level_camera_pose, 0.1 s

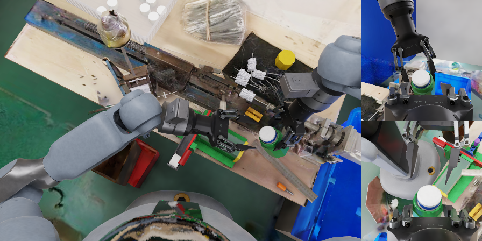R 242 787 166, -22 93 -29, -14 27 95, 58. L 187 753 168, 95 30 -12, -12 0 -99, 63. Camera 1044, 0 96 27, 100 0 0
R561697292478593471486527595058 L547688292595530488488500401063

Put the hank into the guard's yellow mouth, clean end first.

R561697290485595471481526595047 L547687292593533483481502402062
